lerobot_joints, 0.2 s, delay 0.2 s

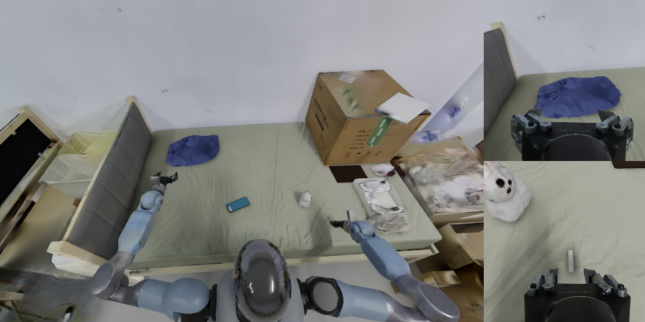R joints -140 12 86 103 88 -35 7, 400 -546 50, 50 -3 -87, -5 -100 0, 42. L joints 6 -17 23 -88 -81 25 -12, 699 474 281, 91 1 -42, -3 -100 -8, 95. Camera -61 39 1261, 64 -2 -77, -6 -100 -2
{"right_j1.pos": -139.8, "right_j2.pos": 12.1, "right_j3.pos": 85.7, "right_j4.pos": 102.6, "right_j5.pos": 88.4, "right_j6.pos": -35.1, "right_j7.pos": 6.8, "right_grip.pos": 41, "left_j1.pos": 5.6, "left_j2.pos": -16.8, "left_j3.pos": 22.9, "left_j4.pos": -88.4, "left_j5.pos": -80.7, "left_j6.pos": 25.4, "left_j7.pos": -11.9, "left_grip.pos": 92}

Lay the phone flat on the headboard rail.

{"right_j1.pos": -144.9, "right_j2.pos": 11.4, "right_j3.pos": 89.7, "right_j4.pos": 102.6, "right_j5.pos": 89.4, "right_j6.pos": -33.8, "right_j7.pos": 6.9, "right_grip.pos": 41, "left_j1.pos": 5.6, "left_j2.pos": -23.0, "left_j3.pos": 25.9, "left_j4.pos": -86.9, "left_j5.pos": -69.6, "left_j6.pos": 26.0, "left_j7.pos": 3.3, "left_grip.pos": 93}
